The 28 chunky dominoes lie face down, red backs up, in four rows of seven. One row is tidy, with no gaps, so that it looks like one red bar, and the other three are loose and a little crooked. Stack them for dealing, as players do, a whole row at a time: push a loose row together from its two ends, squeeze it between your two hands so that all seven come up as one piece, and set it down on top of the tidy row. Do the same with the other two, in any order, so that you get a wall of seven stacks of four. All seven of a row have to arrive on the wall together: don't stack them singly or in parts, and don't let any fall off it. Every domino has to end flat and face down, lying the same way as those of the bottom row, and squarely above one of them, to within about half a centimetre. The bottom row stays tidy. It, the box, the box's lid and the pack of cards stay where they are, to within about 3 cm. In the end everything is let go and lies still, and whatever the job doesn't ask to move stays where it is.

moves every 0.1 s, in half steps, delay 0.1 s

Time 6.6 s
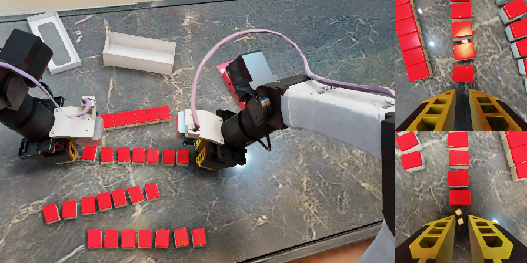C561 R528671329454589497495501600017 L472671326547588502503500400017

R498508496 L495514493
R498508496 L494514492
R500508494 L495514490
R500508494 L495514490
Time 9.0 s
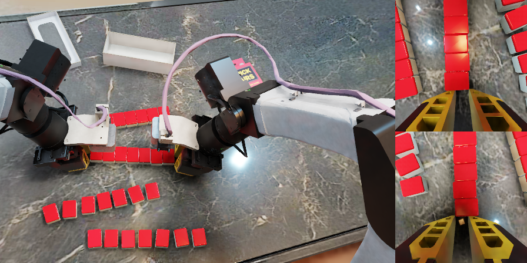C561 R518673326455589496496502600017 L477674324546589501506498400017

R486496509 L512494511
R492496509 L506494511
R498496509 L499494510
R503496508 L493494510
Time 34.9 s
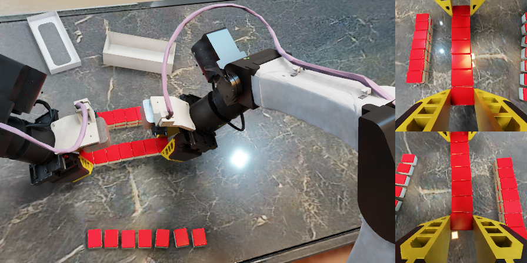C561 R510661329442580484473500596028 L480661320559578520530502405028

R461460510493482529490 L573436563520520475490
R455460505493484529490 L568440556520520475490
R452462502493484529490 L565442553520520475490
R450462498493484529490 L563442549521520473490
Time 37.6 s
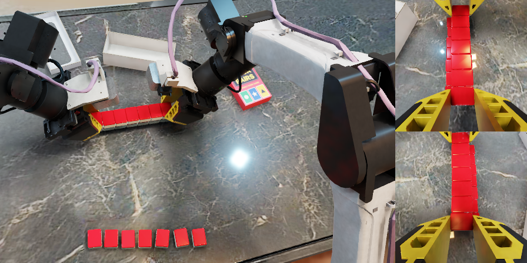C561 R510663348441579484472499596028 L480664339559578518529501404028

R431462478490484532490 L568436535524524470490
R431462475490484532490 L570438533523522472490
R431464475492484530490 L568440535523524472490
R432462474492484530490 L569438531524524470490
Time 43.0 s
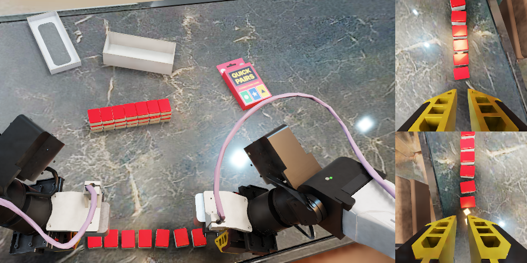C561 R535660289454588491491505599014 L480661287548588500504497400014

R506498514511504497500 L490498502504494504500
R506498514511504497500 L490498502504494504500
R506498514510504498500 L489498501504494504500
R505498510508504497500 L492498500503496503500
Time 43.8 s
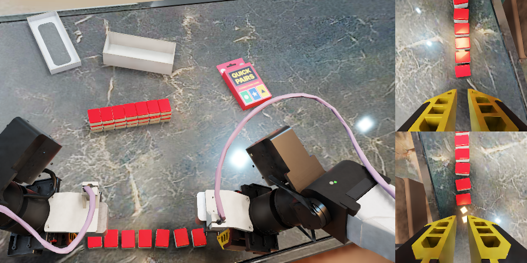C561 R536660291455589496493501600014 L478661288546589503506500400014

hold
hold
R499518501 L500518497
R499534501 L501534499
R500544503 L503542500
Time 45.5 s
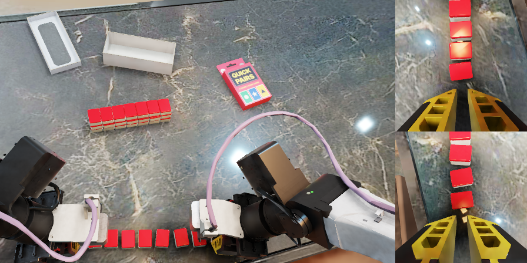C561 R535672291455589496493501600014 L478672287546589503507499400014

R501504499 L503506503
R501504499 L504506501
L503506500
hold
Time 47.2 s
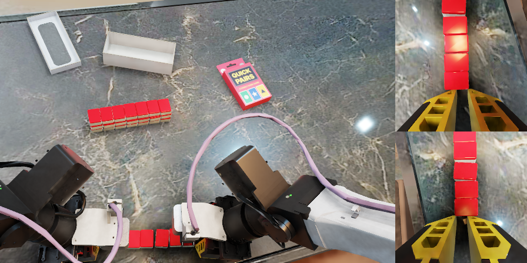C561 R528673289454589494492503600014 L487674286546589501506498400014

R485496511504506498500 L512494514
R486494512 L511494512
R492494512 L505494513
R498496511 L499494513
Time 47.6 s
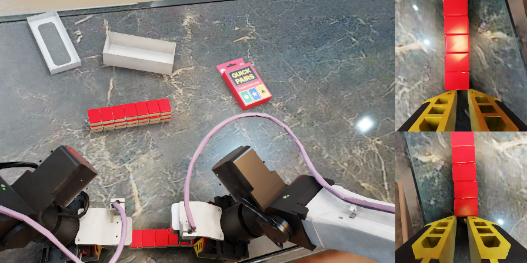C561 R528673289455589494493503600014 L487674286545589501507498400014

R505496513 L493494510
R508496512 L491494510
R508496510 L492494509
R503496506 L492494506
R502496504 L493494505
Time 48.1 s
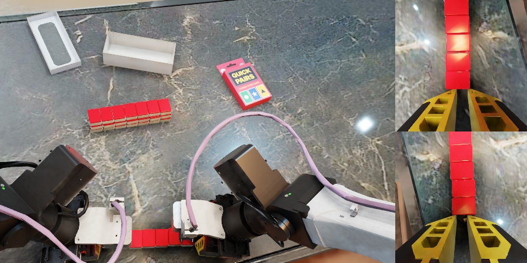C561 R529673290455589495494503600014 L486674286545589501508498400014

R502496504 L493494505
R502496504 L493494505
R502494504 L493494505
R502496504 L496494504
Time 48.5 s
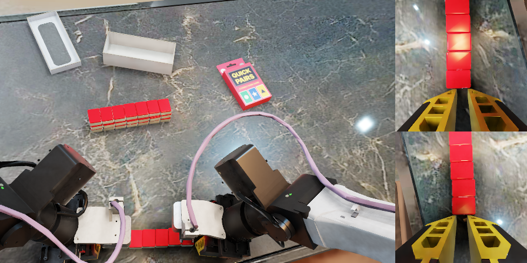C561 R529673290455589495493502600014 L486674287545589502508498400014

L497494503
L500496500
L500496500
hold
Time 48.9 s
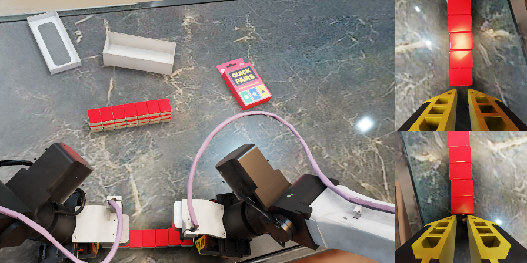C561 R529673291455589496494501600014 L486673287546589503507500400014

hold
hold
hold
hold
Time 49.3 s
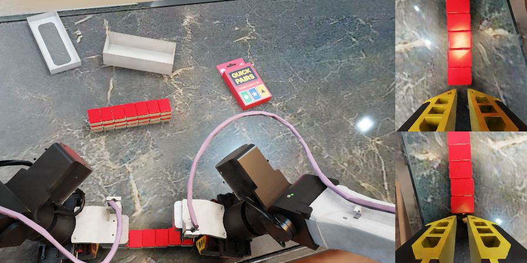C561 R529673291455589496494501600014 L485673287545589502507499400014

R499500501500500500534 L503498503501500499537
R499500504500500500534 L503498503501500499537
R499498504500500500518 L503498503501500499520
hold
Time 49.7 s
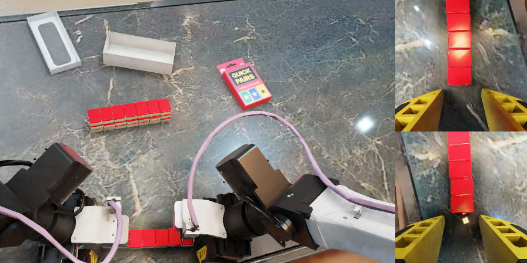C561 R529673291455589496494501600048 L485673287545589502507499400051

R489498501500498508500 L513498504501500490500
R480498501499498516500 L520498505501500484500
R475498501498498520500 L524498503502500480500
R476498497498498520500 L521502500499500483500
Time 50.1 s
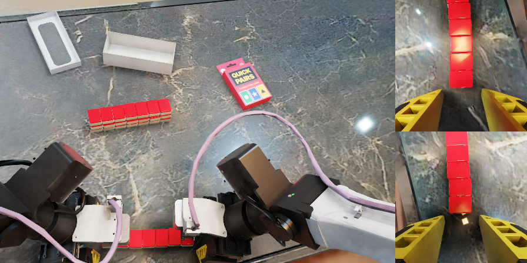C561 R529673291453588497494500600048 L487672288549587503506500400051

R473496494497498521500 L521502500499500483500
R471496493495498523500 L523502502499498480500
R470496494494498524500 L524504500499498480500
R471496496494498522500 L521506498496498483500
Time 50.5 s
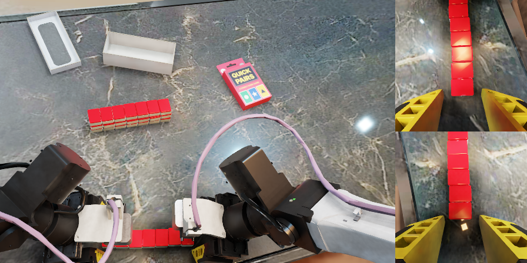C561 R526673291447585497494499600048 L489672288555583504506501400051

R477496495495500517500 L517504499497498489500
R483496495495500512500 L511506499495498493500
R487496494495500509500 L506510497496498496500
R488496495496498507500 L503512494494498497500
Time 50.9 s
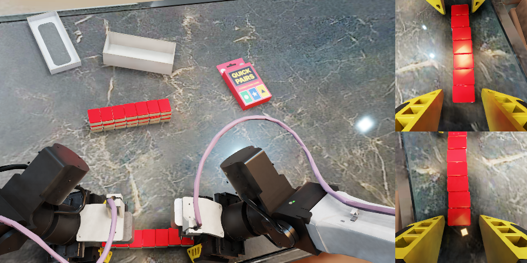C561 R524673292443582497494499600048 L492671289560580505506502400051

R490498493496498507500 L501512493493498499500
R493498493495498506500 L500510494494498500500
R495502493 L500504497
R498502496
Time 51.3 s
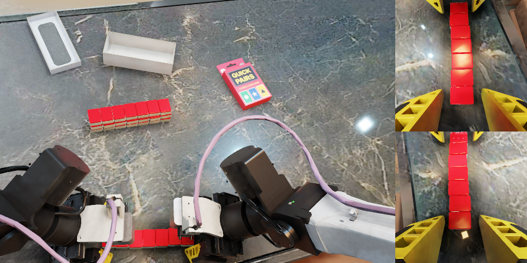C561 R523672291440580496493500600048 L492672288560580504507500400051

hold
hold
hold
hold
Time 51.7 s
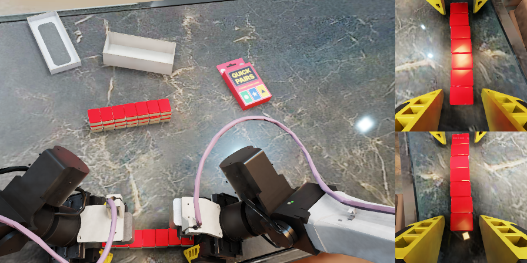C561 R523672291440580495493501600048 L492672288560580504507499400051

R501500501501502499472 L500502500500500500469
R501500501501502499472 L500502500500500500469
R501500501501500499485 L500502500500500500484
R501500501501500499493 L500502500500500500493
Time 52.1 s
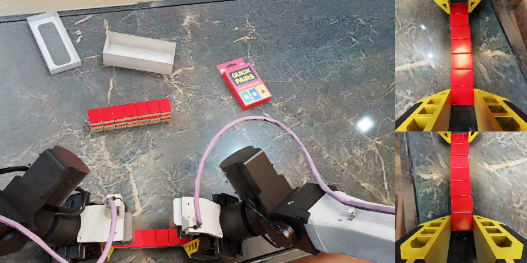C561 R523672291440580495493502600028 L492672288561579504507500400028

R501500501501500499493 L500500500500500500493
R501500501501500499493 L500502500500500500492
R481484507505496510490 L520482507505504491490
R462466512508492521490 L541464518512508481490
R448454515513490528490 L555450523517510472490
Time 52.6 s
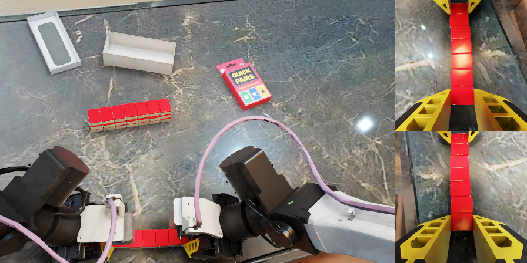C561 R523672291440580495493502600028 L492672288561579504507500400028

R436440520514488535490 L568434529521512465490
R437440522514488535490 L565434529521512465490
R439440520514488535490 L565436529520512466490
R435422524516486536490 L567414539524508465490
R432402530519482539490 L568392550528506463490
R432390549516480536490 L563370565528506463490
R431394546516480536490 L561374564528506463490
R431396556512478535490 L559364569525508463490
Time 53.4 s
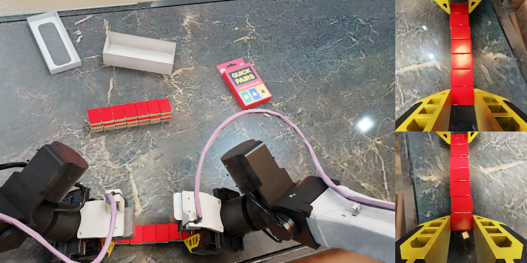C561 R523668295440580496493499600028 L492668292561579507511501401028

R429406560506472532490 L552378577522510466490
R426406579503470532490 L546384595520508469490
R431418556503472532490 L550398575520512469490
R434428546500472533490 L553408572518516471490
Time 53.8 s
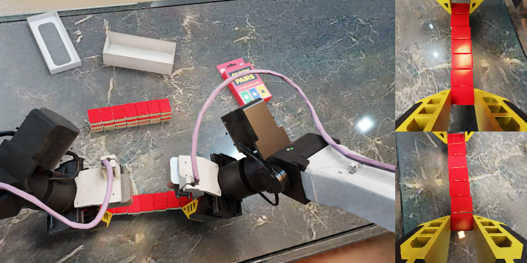C561 R520662308441580496490498599028 L489662303560579513518503402028

R434434543497470533490 L550412573517516469490
R433438539497472533490 L550414567517516469490
R430438547497472533490 L546414577520514469490
R430442547495472533490 L546416580518514471490
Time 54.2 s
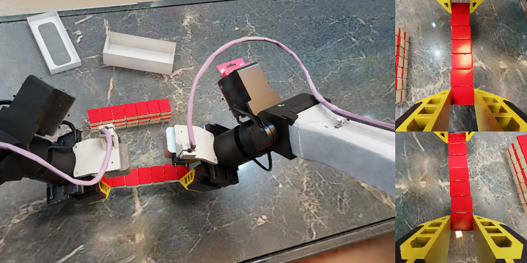C561 R518660316441581493486498599028 L488660310560579513519502402028

R432446536495474533490 L549422568518514471490
R433450539495474533490 L548424576518514471490
R432452530492474530490 L549426568518514471490
R431456532490476532490 L549428571518514471490
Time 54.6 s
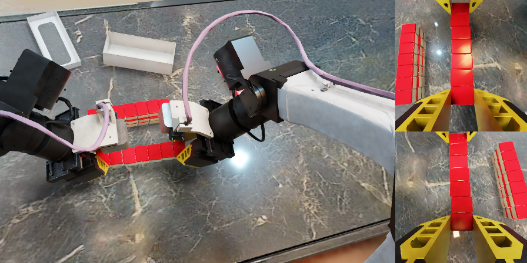C561 R516658327442581490481499598028 L486659319559579515523501403028

R432460525490476532490 L549430566520514472490
R435462509489478530490 L552432555520516472490
R437462505489478530490 L554434551520516472490
R436464499489480530490 L553434545520518472490
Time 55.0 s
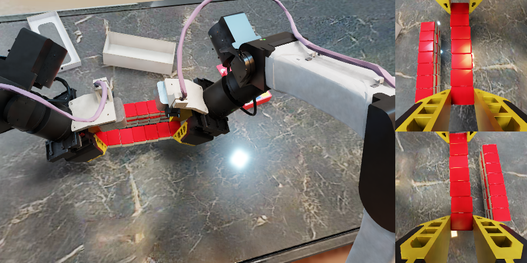C561 R514658336442581487477499597028 L484659327559579517526501403028

R437464492489482530490 L554434541520518472490
R438464487489482530490 L554434538520518472490
R440466486489482530490 L556434537520518472490
R437466486489482530490 L556436537521518473490
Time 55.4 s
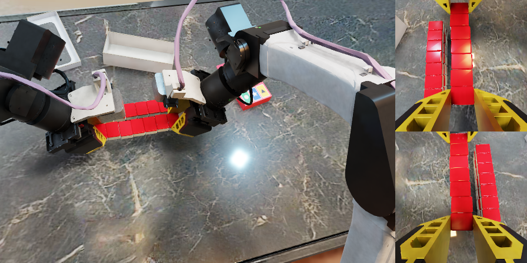C561 R513658340443581486475499597028 L483659331559579517527501404028

R437468486489482530490 L554436538521516473490
R438468482489484530490 L555436534521516473490
R439468478487484532490 L557436530521518473490
R441466473489486530490 L559434527521518473490
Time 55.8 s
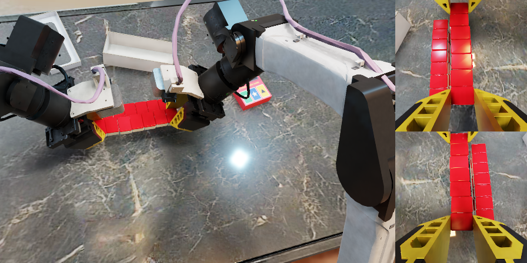C561 R512659342443581485474499596028 L483660333559579517528501404028

R441464473489486530490 L559432527521518473490
R441464473489486530490 L558432525521518473490
R441464473489486530490 L559432524521518473490
R441464473489486530490 L559432524521518473490
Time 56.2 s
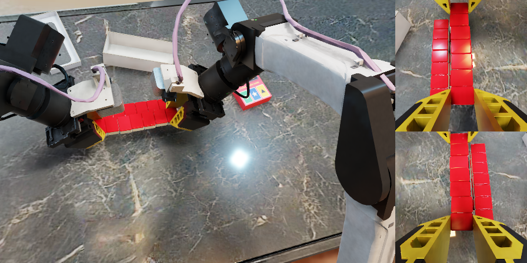C561 R512659342443581485474499596028 L482660333559579517528501404028

R442464472489486530490 L559434524521518473490
R440466470489486530490 L559434524521518473490
R435464473487486532490 L562424532525520469490
R428464475486486533490 L567414542531524466490
R424468485486488533490 L563416552530524467490
R422470491485488532490 L561420558530524467490
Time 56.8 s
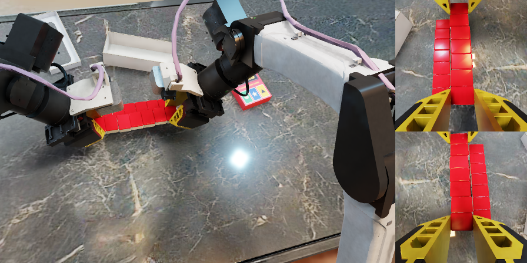C561 R512659344443580485473499596028 L482660334559579518528501404028

R423470484485488532490 L562422551527524468490
R424472480483488531490 L563424544527524468490
R428472472483488531490 L566424538525526466490
R425474475484486529490 L566424541527526468490
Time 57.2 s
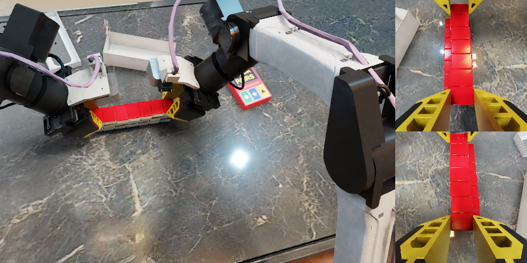C561 R510660348442580486474498597028 L480660339559579518527502404028

R425474475484486529490 L566426541525526469490
R429474471484486529490 L568426535525524469490
R429474468484486529490 L570426533524524468490
R429476468484486529490 L571428532524524468490
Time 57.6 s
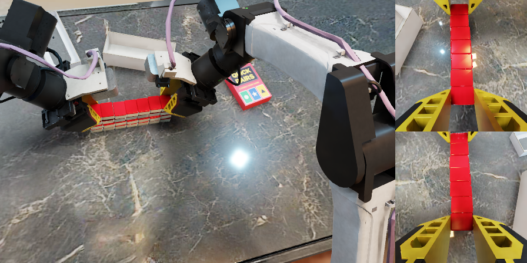C561 R509661350442580486475498597028 L479661341559579517526501404028

R429474468486486530490 L571426532525524466490
R430472464486486530490 L572424528527524468490
R432470462486486530490 L572422525527524468490
R431470460486486530490 L572420525527522468490
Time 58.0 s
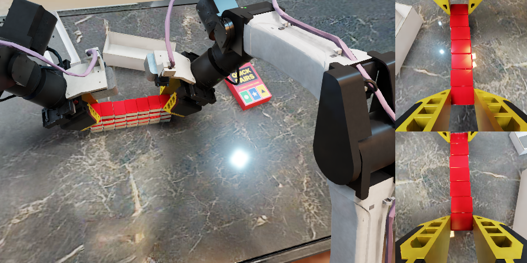C561 R509661351442580486475499597028 L479662342559579517526501403028

R431470460486486530490 L572420525527522468490
R431470460486486530490 L572420525527522468490
R433470458484486529490 L572420525527522468490
R433470458484486529490 L572422525527522468490
R439484461486488528490 L566438519524520470490
R444498463486488525490 L560454517523520472490
R457508467485492519490 L547470510516516479490
R472516469485494511490 L533484505509512484490
R475516472486494509490 L531484504508512485490
R477516471486494506490 L527486503506510487490
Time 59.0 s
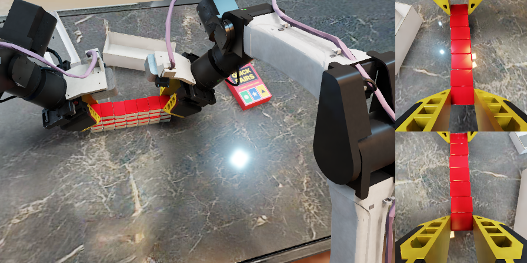C561 R509662351442580486476499597028 L479662342559579517526501403028

R476516473486494506529 L527486503508510488529
R476516473488494508529 L528486501508510488528
R479514476488494508519 L526488502505510491519
R485512481490496505500 L517494496501508496500
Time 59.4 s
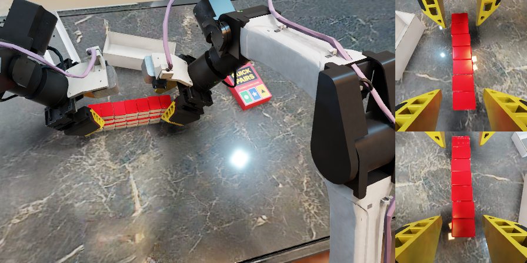C561 R507663350440579484474500597056 L481661343563576518524503403055

R489510485490498505500 L513496495500506497500
R491512486492498503500 L511496497501506499500
R509474502499500499500 L491474495499500504500
R525434520508504491500 L473454494495494512500
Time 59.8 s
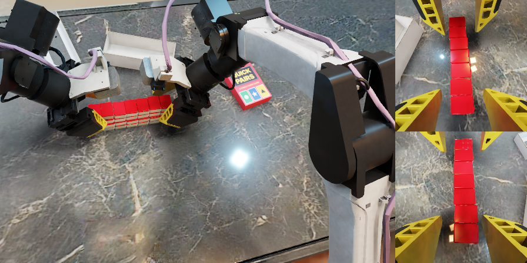C561 R506663349439577482474501596056 L482661343564575516523502403056

R537410525510504492500 L460432493496494510500
R544398526511502494500 L453412495500494508500
R576396526508502494500 L426398487505494507500
R603390526508500494500 L400392479505496507500
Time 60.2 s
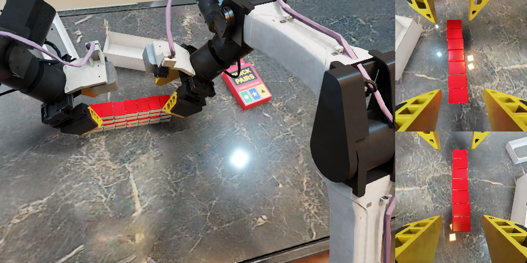C561 R508655352440578483474501597056 L479655341562577514523499403056

R594408518508500494500 L410414478503496506500
R571428505507498495500 L435438479
R546448491504496496500 L465462476
R528456490504494496500 L476470479
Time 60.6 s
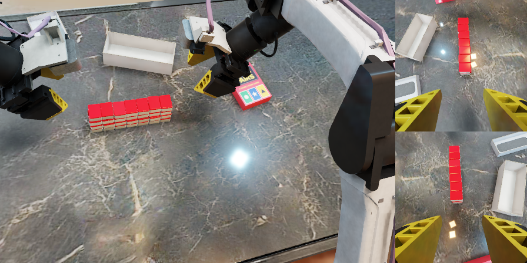C561 R521647357440578485477501597056 L467645340560578517527501404056

R527456497507496495500 L478466486
R527458500508496497500 L475462491
R531464501507498495500 L474458493506500500500
R531466501506500497500 L477456495507500498500
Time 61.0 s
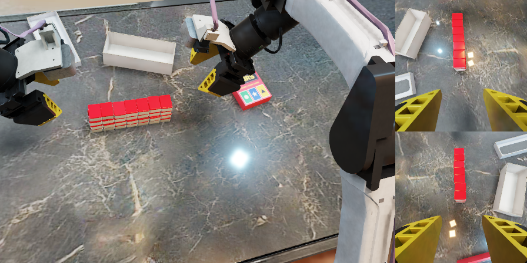C561 R522644356440578484474501597056 L464645338560579514525498403056

R524468503507500495500 L484458497507500498500
R520472502506500497500 L489462498507498498500
R516474501507500495500 L490464499507498498500
R516476501507500495500 L490464499506498500500
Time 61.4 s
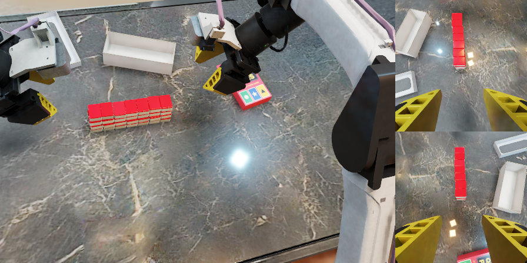C561 R524643356440578484475501597056 L464644337560579514524498403056

R516476501506500497500 L490466499506498500500
R516476501506500497500 L492470500506498500500
R514476502507500495500 L494482500
R511480502506500497500 L499494499
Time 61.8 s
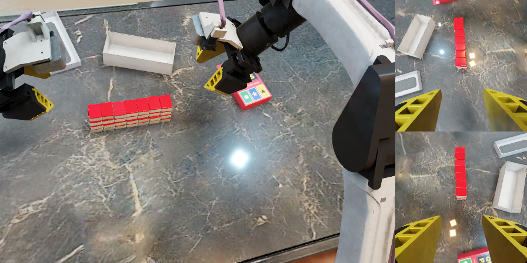C561 R524642356441579484475501597056 L463640337560578516525501403056

R506484500
R503490500
R501496499
hold
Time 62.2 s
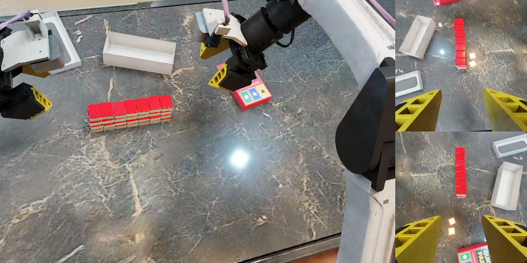C561 R526640356442580485474499597056 L462640337560578516525501403056

hold
hold
hold
hold
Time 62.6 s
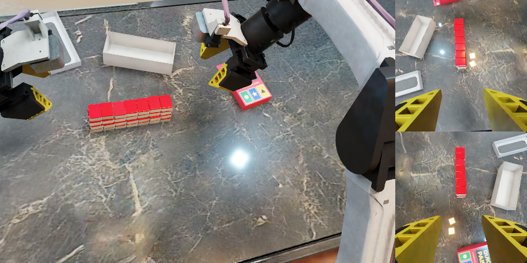C561 R526640356442580485474499597056 L462640337560578516525501403056

hold
hold
hold
hold
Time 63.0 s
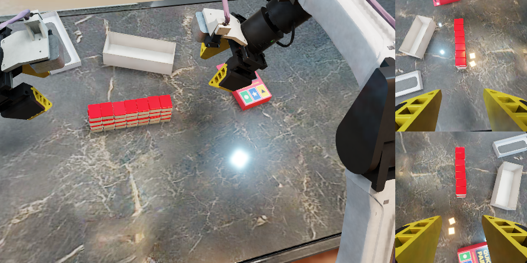C561 R526640356442580485474499597056 L462640337560578516525501403056

hold
hold
hold
hold
